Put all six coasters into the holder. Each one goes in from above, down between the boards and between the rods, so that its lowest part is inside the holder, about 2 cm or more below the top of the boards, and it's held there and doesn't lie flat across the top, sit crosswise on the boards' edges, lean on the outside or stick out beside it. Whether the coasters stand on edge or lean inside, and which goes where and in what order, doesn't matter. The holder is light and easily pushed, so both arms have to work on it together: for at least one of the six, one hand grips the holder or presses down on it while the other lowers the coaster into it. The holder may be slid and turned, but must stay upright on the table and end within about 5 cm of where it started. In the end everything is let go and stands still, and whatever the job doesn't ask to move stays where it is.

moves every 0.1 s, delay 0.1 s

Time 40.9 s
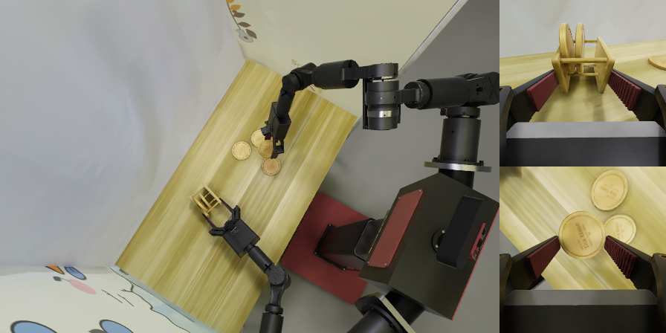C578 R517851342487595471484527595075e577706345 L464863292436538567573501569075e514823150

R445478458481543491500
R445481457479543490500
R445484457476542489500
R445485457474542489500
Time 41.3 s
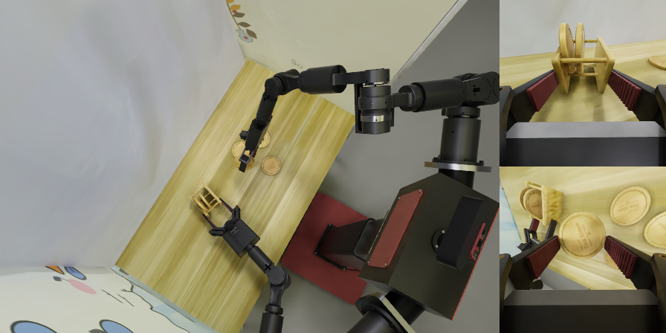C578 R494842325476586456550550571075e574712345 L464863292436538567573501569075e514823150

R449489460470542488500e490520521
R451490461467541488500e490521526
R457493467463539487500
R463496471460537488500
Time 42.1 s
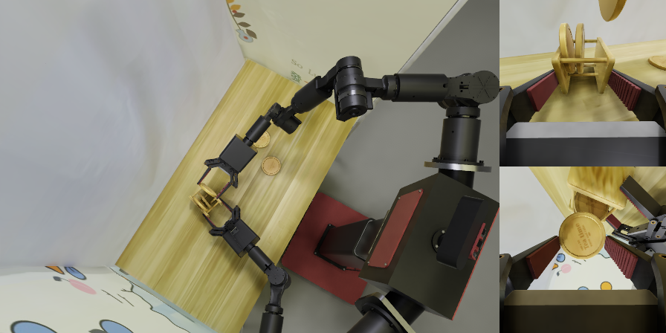C578 R463837300436537432577522439075e567736363 L464863292436538567573501569075e514823150

R495503497481509497500
R498503499491504498500
R499505499496502499500
R500509499
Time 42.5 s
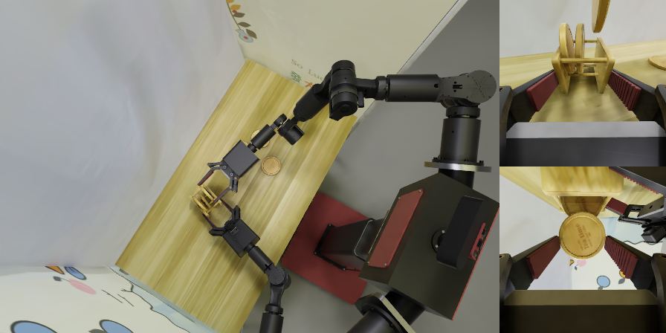C578 R461838299429523433569501427075e566748367 L464863292436538567573501569075e514823150

R500507500
R500502500
hold
hold
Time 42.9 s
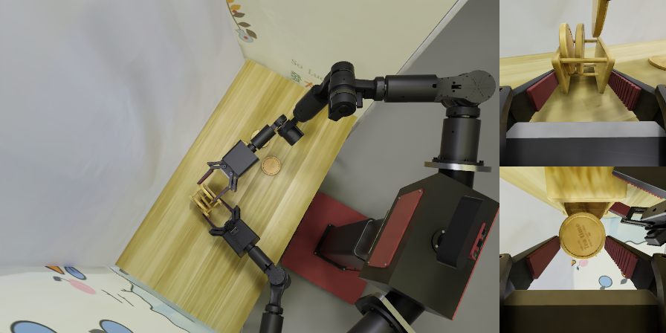C578 R460840300428523434568500427075e566751367 L464863292436538567573501569075e514823150

hold
R499503497
R498506494
R498507493
R498507493
R499509496
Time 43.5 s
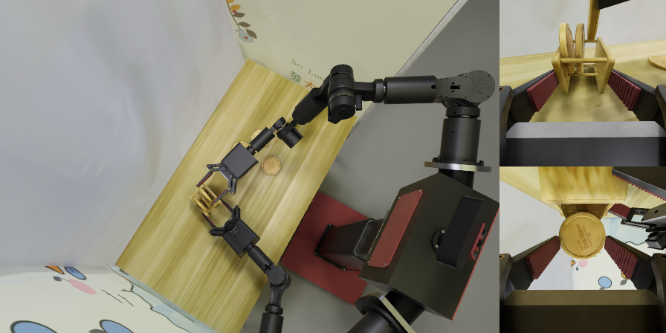C578 R459842297428522434568500427075e566753366 L464863292436538567573501569075e514823150

R500511499
R501513500
R501513500
R500512499
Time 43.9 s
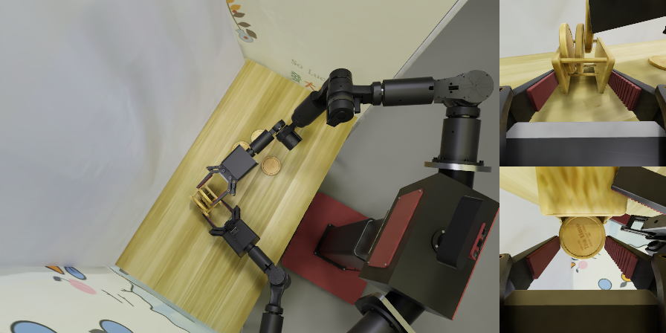C578 R459846297428522434568500426075e566757365 L464863292436538567573501569075e514823150

R499512499e502513504
R498509497501499499500e502508503
R497507497502500498500
R496505496
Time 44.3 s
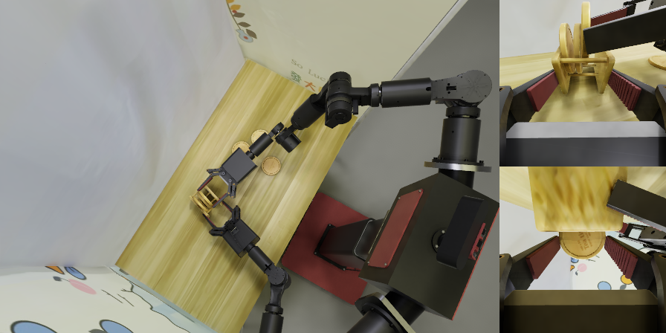C578 R459851296429524434568500427075e567762365 L464863292436538567573501568075e514823150

R496503496501500499500
R497502496
R497501497501500499500
R498501498
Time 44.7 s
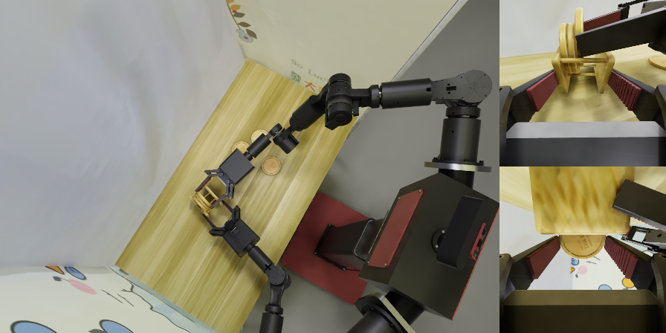C578 R457852295429526434568500427075e567762364 L464863292436538567573501568075e514823150

Re501501504
Re501501505
hold
hold
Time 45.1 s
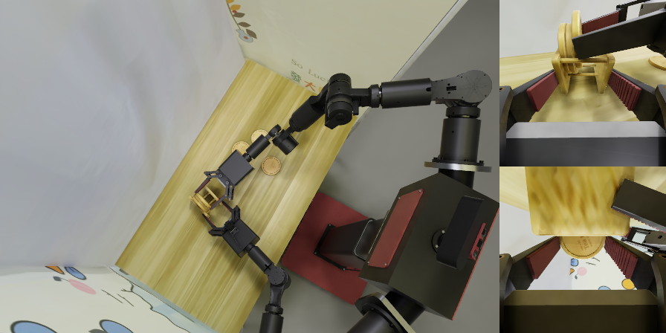C578 R457852294429526434568501427075e567762364 L464863292436538567573501569075e514823150

hold
R500499500500500500514
R500499500500500500512
R499499500500500500510
R500499501
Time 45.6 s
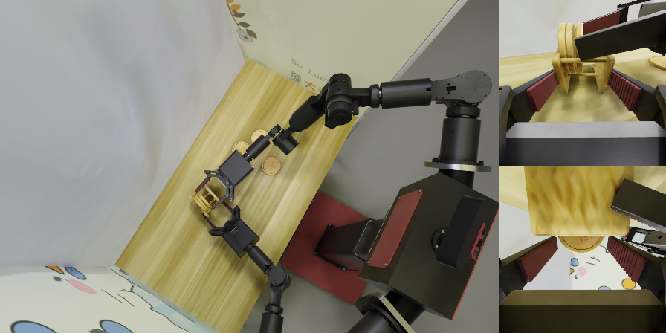C578 R457852294429526434568501427083e567762365 L464863292436538567573501569075e514823150

R501496501
R502494502
R506488505502499501500
R509484508503499501500
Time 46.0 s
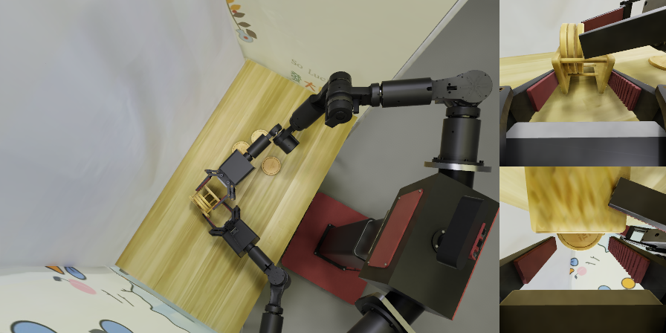C578 R458851294430527434569501427085e567759366 L464863292436538567573501569075e514823150

R516481514515495506500e500458514
R523480518526490512500e502442510
R531480523535484515500
R539485526542480518500
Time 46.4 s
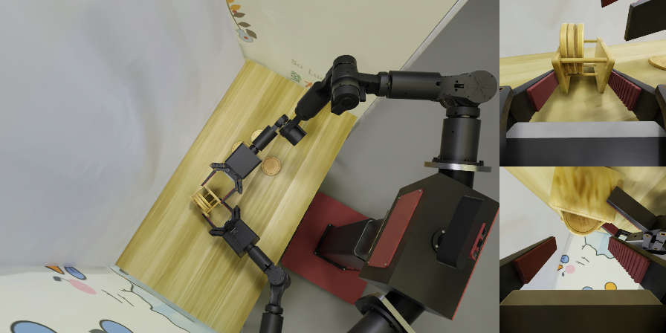C578 R466844299433536435574530440085e567742368 L464863292436538567573501569075e514823150

R543490529542476518500
R546495529541474517500
R549502529541470517500
R551506528539468515500
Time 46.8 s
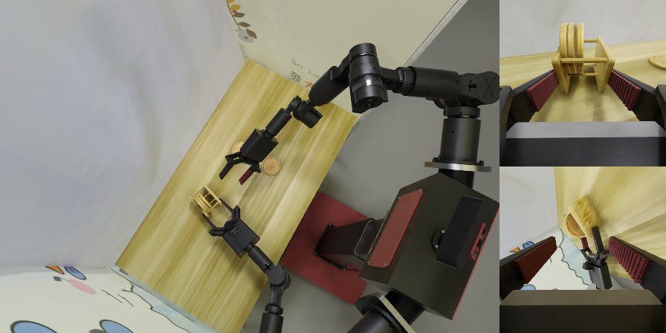C578 R484841311443558442571571501085e572717361 L464863292436538567573501569075e514823150

R550512529538465514500
R549515528536463513500
R546519526534461512500
R543521524533460510500e510489480
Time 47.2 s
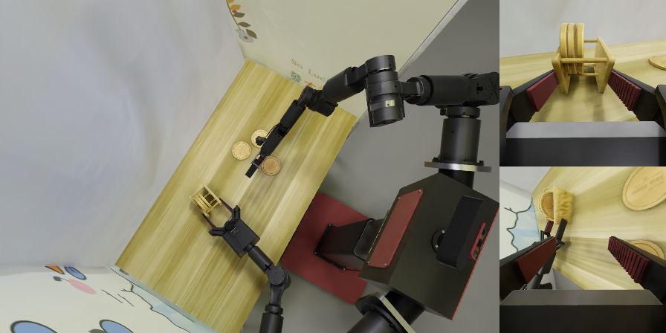C578 R505847322456577453535563570085e578706348 L464863292436538567573501569075e514823150

R537524520531457508500e506494486
R531523518529456507500
R523523512527454505500
R516521509525453503500e501509477
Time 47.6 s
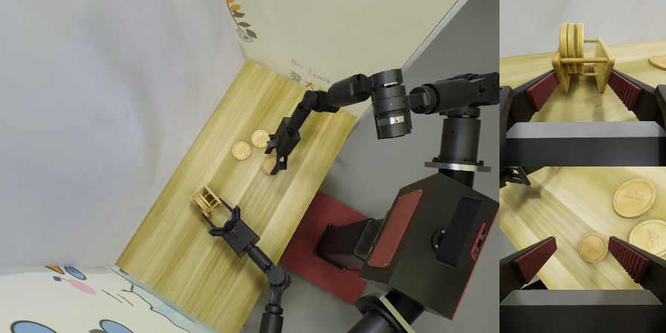C578 R520857330472590468473525593085e580705339 L464863292436538567573501569075e514823150

R508517506520458502500e499509485
R504513503516466500500
R502509501510479500500
R501506500504489500500e497501507
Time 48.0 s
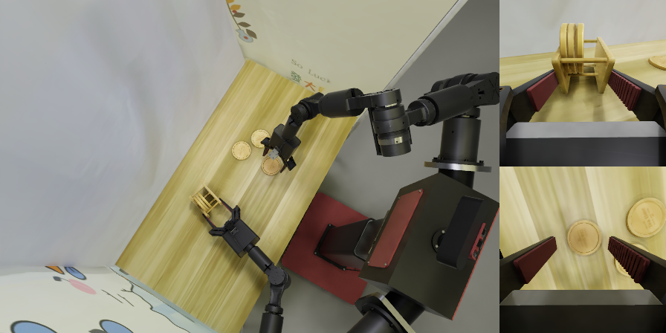C578 R523863331484597482427501568085e580709330 L464863292436538567573501569075e514823150

R500502500501496500500e496498513
hold
hold
hold
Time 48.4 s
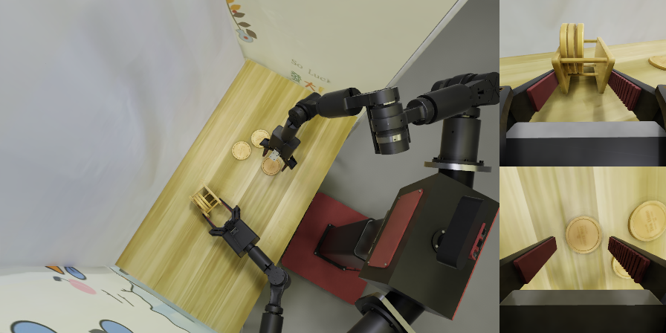C578 R524864333485598484423499564085e579710332 L464863292436538567573501569075e514823150

hold
R498505500
R496511500
R496513499
R496513499e491507516
R498512500e492505520
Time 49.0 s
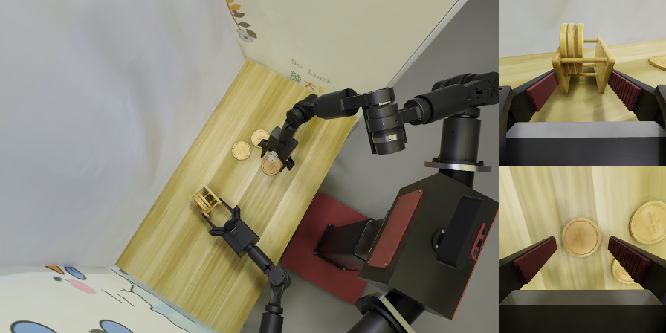C578 R522868332485598484423499564085e578712333 L464863292436538567573501569075e514823150

R499511500
R500508500
R501506500
R500503500e497501509
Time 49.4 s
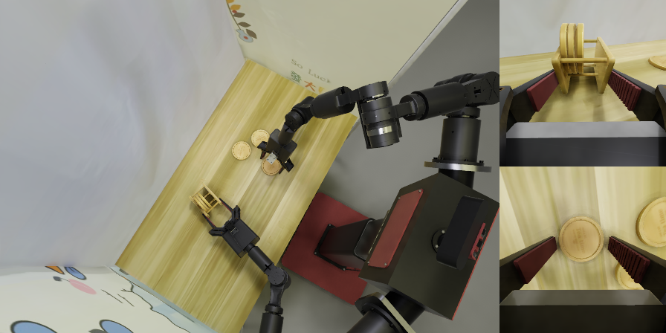C578 R522872332485598484423499564085e575714337 L464863292436538567573501569075e514823150

Re498500509
hold
hold
hold
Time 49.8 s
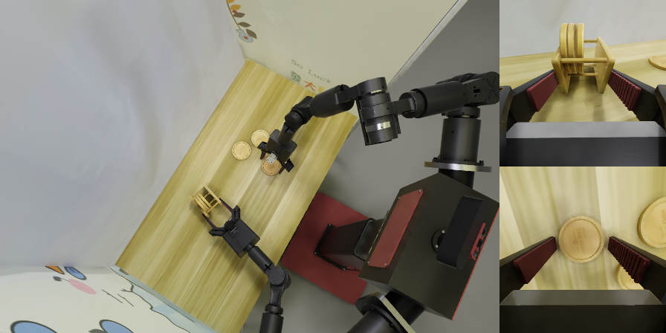C578 R522872332485598484423499563085e575714339 L464863292436538567573501569075e514823150

hold
R500500501500500500495
R500500500500500500495
R500500500500500500495
R500500500500500499490
R500500500500500500490
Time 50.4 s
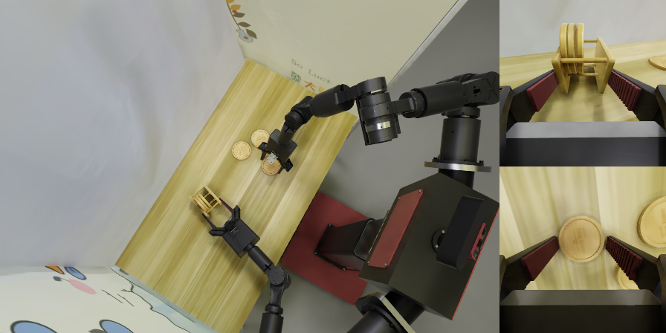C578 R522872332485597483423499564078e575714340 L464863292436538567573501569075e514823150

R500500499500500500490
R499500501500501500490
R500500501500500500495
R500500500500500500495
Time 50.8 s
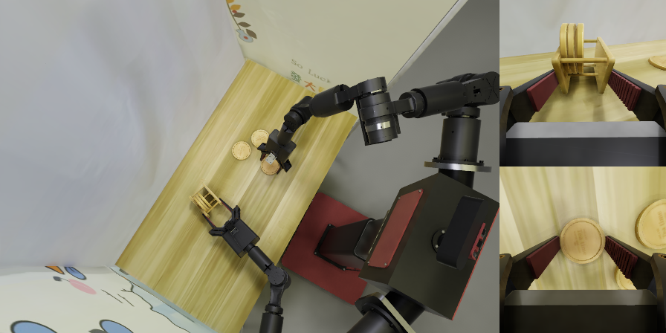C578 R521872332485597483423499564075e575714340 L464863292436538567573501569075e514823150

R501500500500500500495
R500500500500500500505
R500498500
R499495500
R498489499500505499500
R497484498499509498500
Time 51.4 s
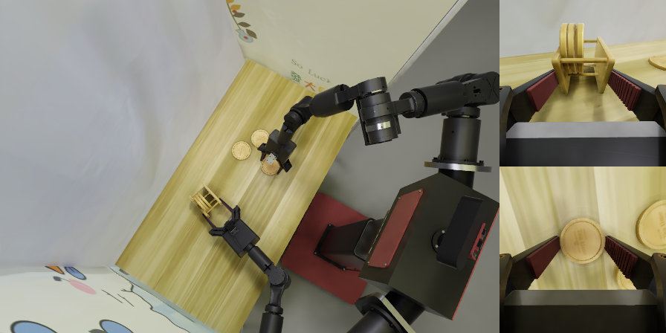C578 R521871331485597483424500565075e575714339 L464863292436538567573501569075e514823150

R491478495496522497500e507488497
R485473493494535496500e508487496
R477469488491540495500
R470468485489544495500
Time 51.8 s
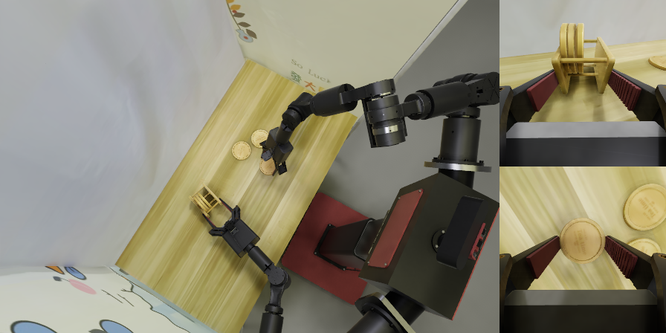C578 R518862329485597482457510590075e578710336 L464863292436538567573501569075e514823150

R463470481486545496500
R460471479484544496500e500497505
R457473477481544495500e496499516
R454475476478543496500
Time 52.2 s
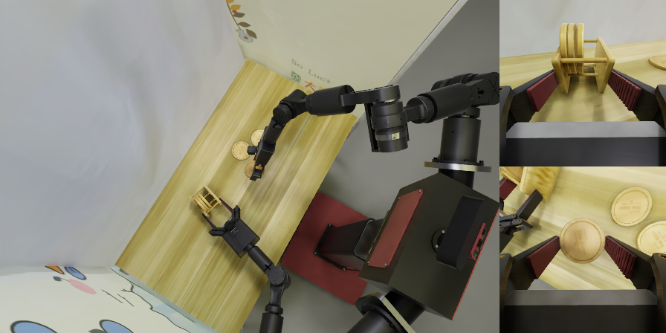C578 R502850322477594474525531592075e579709333 L464863292436538567573501569075e514823150

R453478474474543495500
R453481474472543494500
R454484474468541494500
R456487474465540494500e487515545
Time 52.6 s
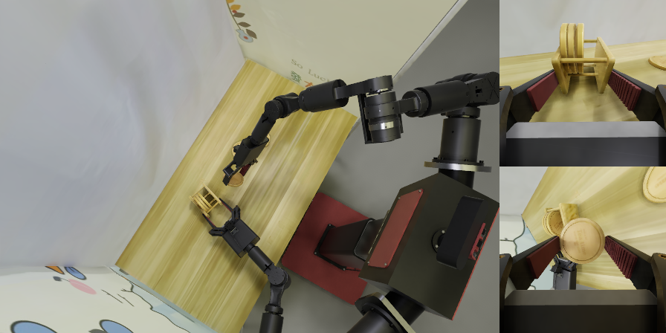C578 R483841311462583459573554541075e576712342 L464863292436538567573501569075e514823150

R460491477460538491500e485525557
R463492478456536491500
R471497484452533490500
R478500488448530489500
